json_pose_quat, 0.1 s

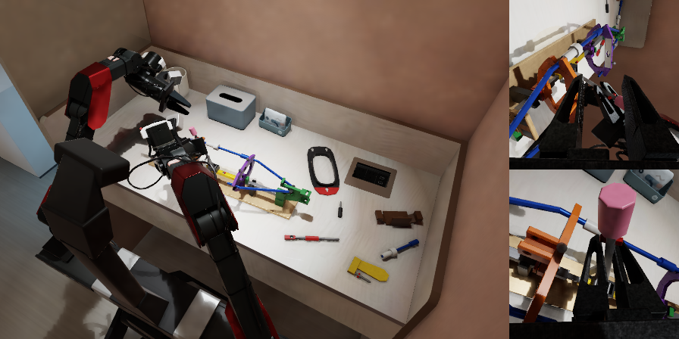R 358 92 148, 88 18 -44, 37 -83 41, 6. L 431 192 181, 16 -90 -40, 1 -40 92, 28. Camera -192 -428 854, 57 35 -74, 52 -85 0
{"right": {"position": [0.358, 0.092, 0.148], "rotation": [0.071, 0.801, 0.280, 0.524], "gripper": 0.006}, "left": {"position": [0.431, 0.192, 0.181], "rotation": [0.546, 0.834, 0.046, 0.065], "gripper": 0.028}}

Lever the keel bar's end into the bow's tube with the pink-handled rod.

{"right": {"position": [0.358, 0.103, 0.177], "rotation": [0.063, 0.797, 0.267, 0.537], "gripper": 0.000}}
